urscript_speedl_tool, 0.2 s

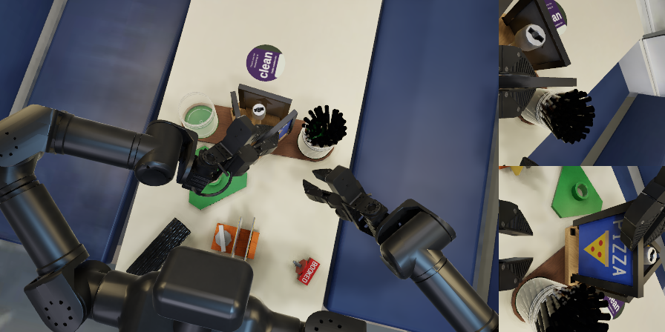R 156 1081 154, -45 79 42, 72 4 69, 29. L 46 1016 257, 54 68 49, 67 0 -74, 14. Camera 1259, -1 98 17, 100 1 0

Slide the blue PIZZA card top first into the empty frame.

speedl(in_tool([-0.038, -0.003, 0.011, -0.07, -0.10, 0.08]), a=5) # right
rq_move(185) # right
speedl(in_tool([-0.009, -0.011, 0.021, 0.00, 0.00, 0.00]), a=5) # left
rq_move(255) # left
